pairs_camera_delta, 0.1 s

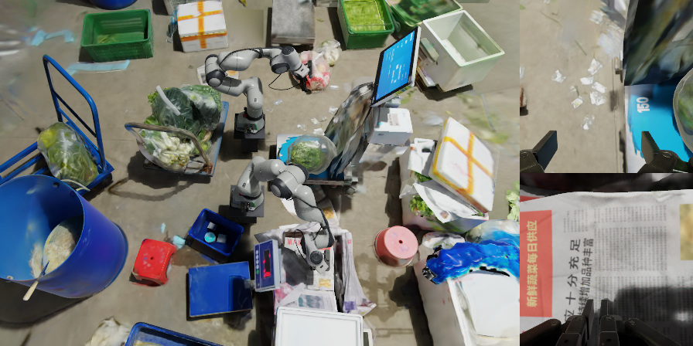R 324 538 2108, 9 29 95, -6 96 -29, 11. L 311 -579 2270, 43 40 81, -4 90 -43, 88. Camera 2413, 1 -45 -89

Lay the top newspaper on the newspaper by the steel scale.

R: position x=-7 y=-64 z=+6 rotation rx=+0.9 ry=-1.7 rz=+2.0 grip=+9
